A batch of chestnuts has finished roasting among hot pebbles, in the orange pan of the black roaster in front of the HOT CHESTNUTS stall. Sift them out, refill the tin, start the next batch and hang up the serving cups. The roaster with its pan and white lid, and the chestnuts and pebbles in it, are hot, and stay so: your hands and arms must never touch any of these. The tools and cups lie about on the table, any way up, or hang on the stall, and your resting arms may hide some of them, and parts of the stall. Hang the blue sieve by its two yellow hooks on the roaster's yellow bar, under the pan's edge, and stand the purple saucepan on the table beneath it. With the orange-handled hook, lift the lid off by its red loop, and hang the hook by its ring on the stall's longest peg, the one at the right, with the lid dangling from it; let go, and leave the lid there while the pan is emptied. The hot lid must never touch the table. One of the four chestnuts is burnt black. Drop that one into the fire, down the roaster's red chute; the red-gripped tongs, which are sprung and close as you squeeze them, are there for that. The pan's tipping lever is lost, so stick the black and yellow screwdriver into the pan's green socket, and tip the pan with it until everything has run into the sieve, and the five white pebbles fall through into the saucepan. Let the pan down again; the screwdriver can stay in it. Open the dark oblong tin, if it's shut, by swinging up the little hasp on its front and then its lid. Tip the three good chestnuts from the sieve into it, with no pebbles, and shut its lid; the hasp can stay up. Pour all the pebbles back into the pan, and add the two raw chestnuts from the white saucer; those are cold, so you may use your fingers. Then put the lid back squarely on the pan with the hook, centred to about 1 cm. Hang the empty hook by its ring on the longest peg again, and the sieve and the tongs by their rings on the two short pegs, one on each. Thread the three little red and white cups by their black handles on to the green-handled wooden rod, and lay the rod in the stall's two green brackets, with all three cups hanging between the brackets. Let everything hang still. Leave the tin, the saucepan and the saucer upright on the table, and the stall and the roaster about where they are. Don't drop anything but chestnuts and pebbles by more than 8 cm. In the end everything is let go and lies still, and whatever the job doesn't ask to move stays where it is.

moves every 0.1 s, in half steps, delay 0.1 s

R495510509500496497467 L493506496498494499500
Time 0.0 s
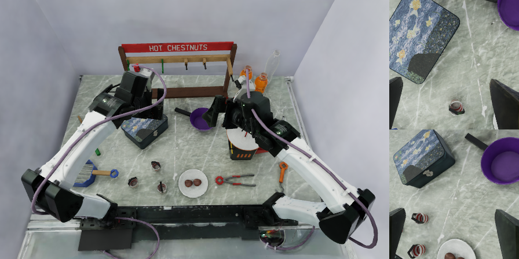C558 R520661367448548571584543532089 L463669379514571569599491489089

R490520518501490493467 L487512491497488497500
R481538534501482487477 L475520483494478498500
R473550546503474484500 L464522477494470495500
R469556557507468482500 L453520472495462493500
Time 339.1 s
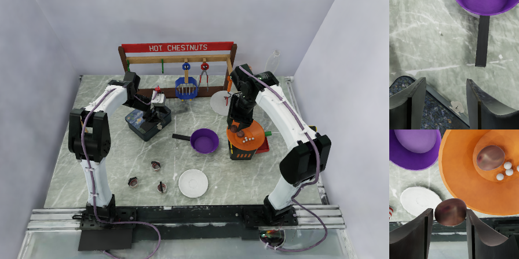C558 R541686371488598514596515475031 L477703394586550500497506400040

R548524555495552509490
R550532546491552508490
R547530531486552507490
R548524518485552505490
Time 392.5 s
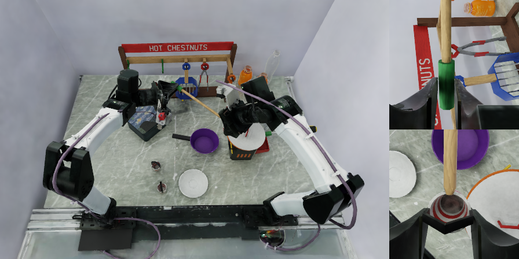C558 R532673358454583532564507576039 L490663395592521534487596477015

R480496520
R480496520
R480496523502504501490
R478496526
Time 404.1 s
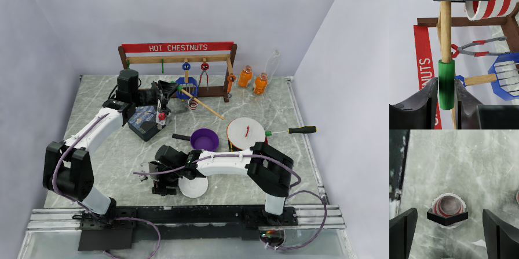C558 R473724320441580486481503598064 L490663395592521534487596477015

R494528495
R494520498
R496514499
R504520495498498493462
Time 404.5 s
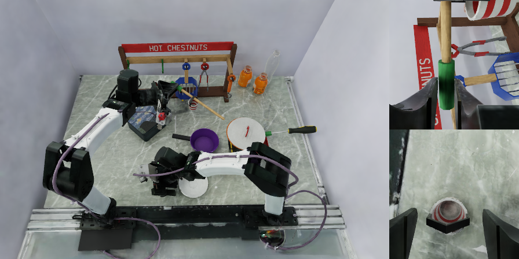C558 R472726319441579486481503598064 L490663395592521534487596477015

R512524492496498489462
R514506491495498488473
R516488490495500488488
R507458495497500492488
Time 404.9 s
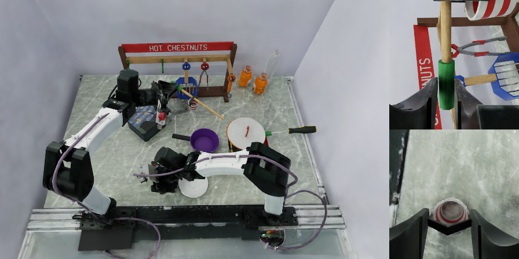C558 R472726319441580485481504598039 L490663395592521534487596477015

R494428500500500500487
R490430502
R487438502502500507490
R494456500
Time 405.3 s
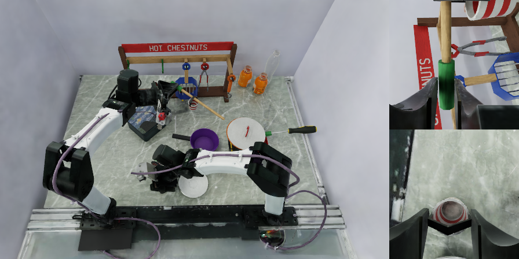C558 R473722319443581485481505598039 L490663395592521534487596477015

R496470499
R494472500
R492472501
R492472501
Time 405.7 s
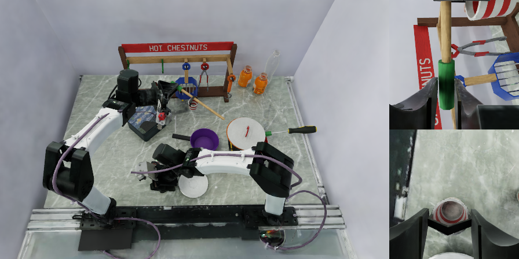C558 R473721319444581485481505598039 L490663395592521534487596477015

R494478500
R497486500
R498496499
hold
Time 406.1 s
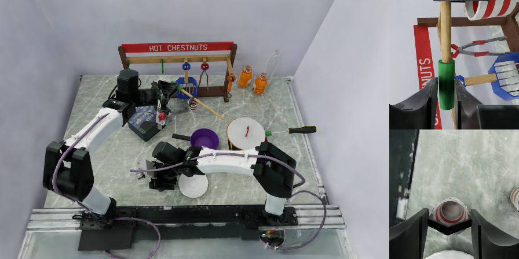C558 R472717319442580485480504598039 L490663395592521534487596477015

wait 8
R519496506498506496490
R538490512498514493490
R561474519498522493490
R578460523500526494490
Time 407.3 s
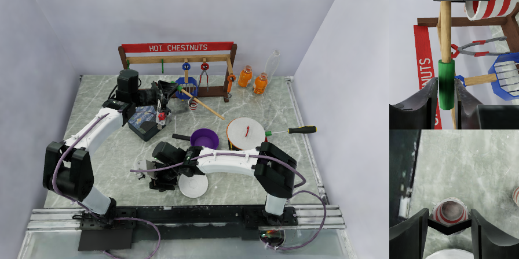C558 R473716318442580485481505598040 L490663395592521534487596477015

R594458532498532493490
R599464536498534490490
R578490526498526487490
R584486528498530487490
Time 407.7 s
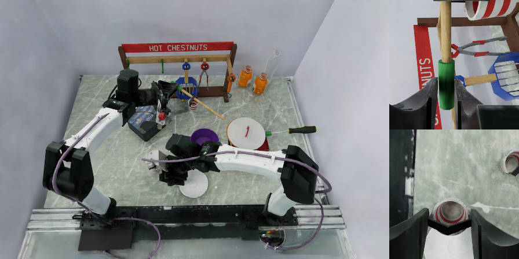C558 R482706322439579492493505600040 L490663395592521534487596477015

R594474532498532490490
R606468537498536490490
R605460538499536492490
R600470529496534489490
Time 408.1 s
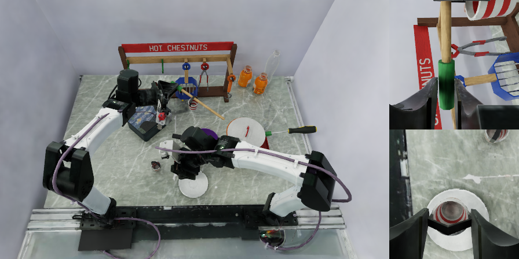C558 R493698327438578500506505600040 L490663395592521534487596477015

R601486524493534483490
R585500518492528482490
R594484523495532485490
R605464528496536489490
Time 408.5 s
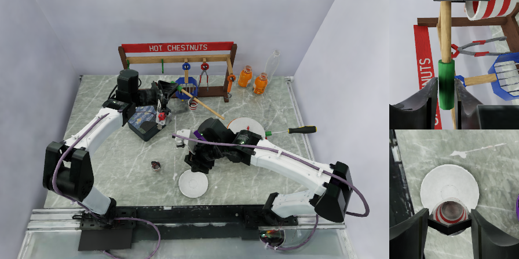C558 R504691330439579507520507598040 L490663395592521534487596477015

R620440539501542493490
R624418544504544498490
R615420547504544498490
R611434549503544497490
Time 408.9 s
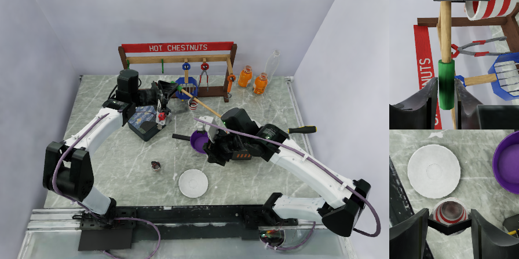C558 R519680337441578520539506592040 L490663395592521534487596477015

R597460547498540493490
R584474544495534490490
R564482545494528492490
R549484548495524493490
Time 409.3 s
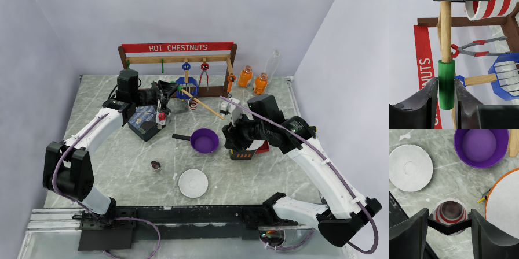C558 R533670345446577534558505581040 L490663395592521534487596477015

R535492549497520495490
R514502542497512495490
R498506536497506495490
R491506532497504495490
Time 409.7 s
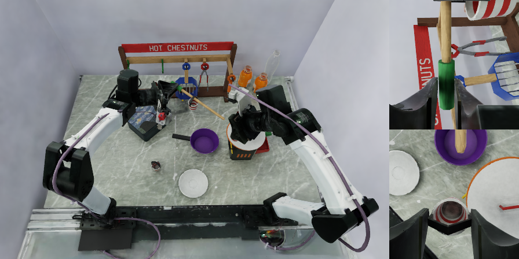C558 R537667351450577539566505575040 L490663395592521534487596477015

R492506527498504496490
R492506525500504494490
R490506523
R486504525
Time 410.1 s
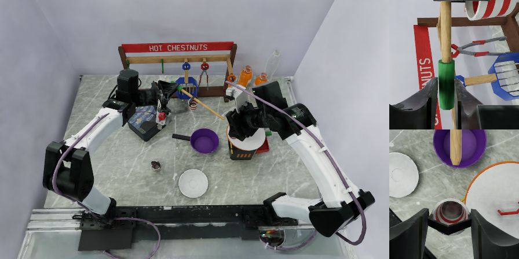C558 R535668353450578537565506575040 L490663395592521534487596477015

R486506528500504497490
R488506529
R492502527
R495502524
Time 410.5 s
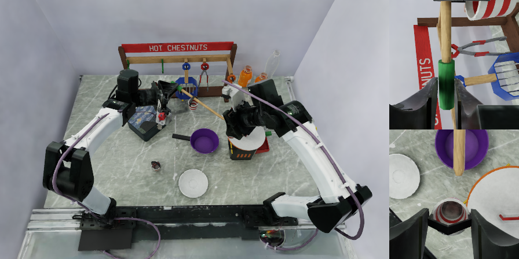C558 R533668355451579536565506576040 L490663395592521534487596477015

R497500521
R499500520
R499502520
R499502520
R498502517
R499500513
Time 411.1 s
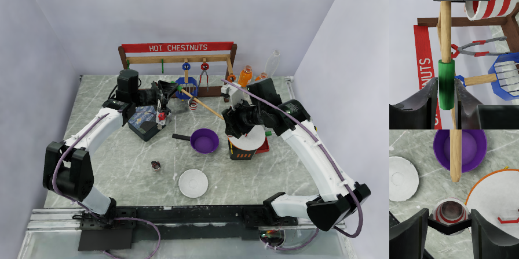C558 R533669356451579537566506575040 L490663395592521534487596477015

R499500507
R500498503
hold
hold
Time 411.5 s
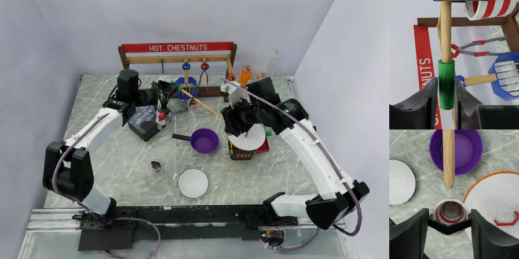C558 R533669358452579538567504574040 L490663395592521534487596477015

hold
R495500503
R489500509
R484500515
R481502518
R481502518
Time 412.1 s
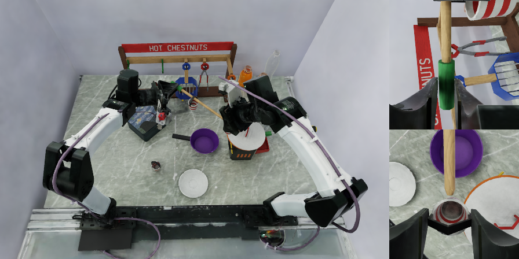C558 R531668359452579538566505575040 L490663395592521534487596477015

R481500518
R483498517
R481498518
R480498520
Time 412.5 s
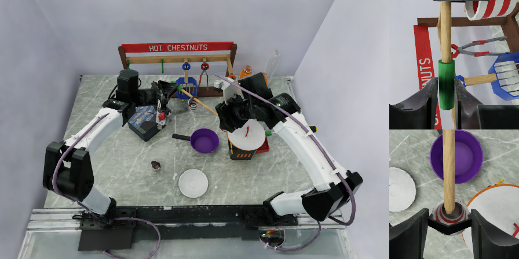C558 R528669362452579538566505575040 L490663395592521534487596477015

R479498521
R474500527
R467500532
R461502535
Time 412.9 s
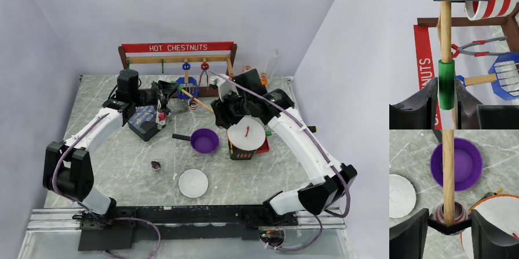C558 R524668365452579538566505575040 L490663395592521534487596477015

R460502537
R461502535
R461500535
R461500535
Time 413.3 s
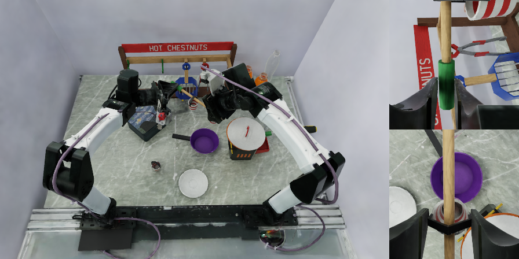C558 R518669370452579537566505575040 L490663395592521534487596477015

R467500532
R474500527
R479502521
R483502517
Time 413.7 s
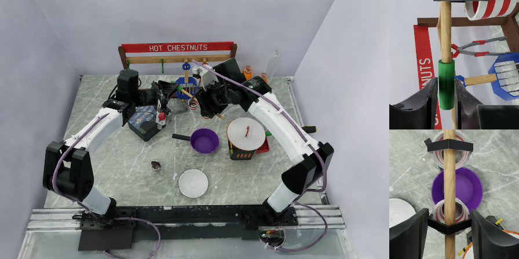C558 R512669375451579537566505575040 L490663395592521534487596477015

R485504514
R491504511
R491506511
R489506509
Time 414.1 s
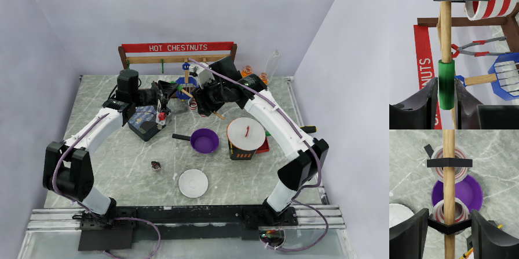C558 R510669377451579537566505575040 L490663395592521534487596477015

R488508511
R489506509
R495504506
R497502503
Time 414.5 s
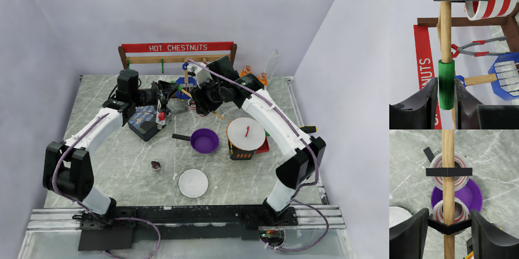C558 R508670378452579538566505575040 L490663395592521534487596477015

hold
hold
R501504498498498499525
R504508493495498496525
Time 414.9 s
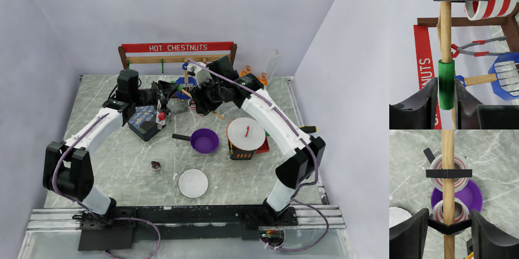C558 R508670378452579538566505575041 L490663395592521534487596477015

R514496483495498496522
R525486474494498495500
R541472459492498493500
R554460447492498493500
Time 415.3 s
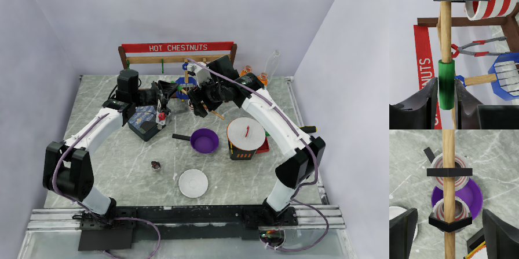C558 R509669378452579537566505575064 L490663395592521534487596477015

R566446436494496495500
R574436427495496496500
R569438433
R575442438497504497500
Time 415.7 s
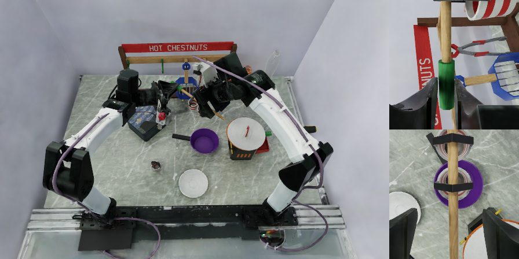C558 R515663372453581536567505574064 L490663395592521534487596477015

R580452442495514496500
R584458449495520496500
R565466429495532496500
R541470411495540496500 L500500503
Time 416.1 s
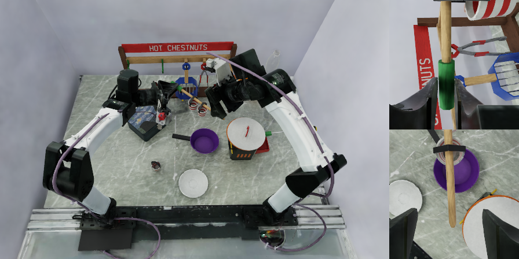C558 R523654367455580539571505571064 L490663395592521534487596477015

R525480416494538498500
R503498415491530498500 L505502507
R496516425490530496500 L508502512
R483528422488528495500 L510504519499500502490
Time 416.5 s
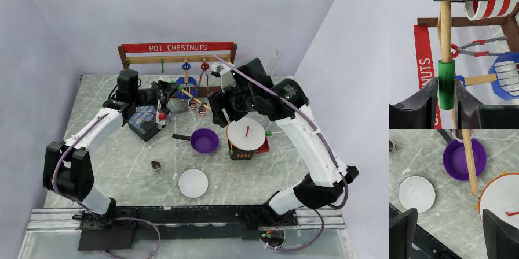C558 R522649355458579545579506561064 L490663395592521534487596477015

R493530438491522495500 L510504519
R495536454490528496500 L518506531
R495542464489536501500 L525508541499500502490
R482560469487542502500 L530506548
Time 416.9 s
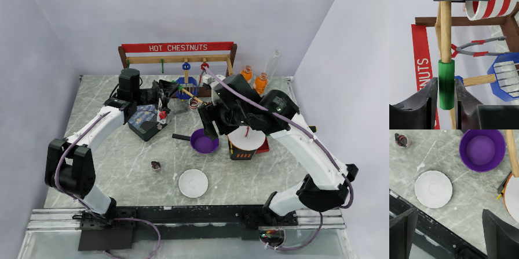C558 R516652346461581545583509555064 L491664397592521533487596476015

R472574471486544504500 L528508551499502502490
R478564486489544504500 L520504541
R478564492493544505500 L512500529
R474568490496544505500 L508500515
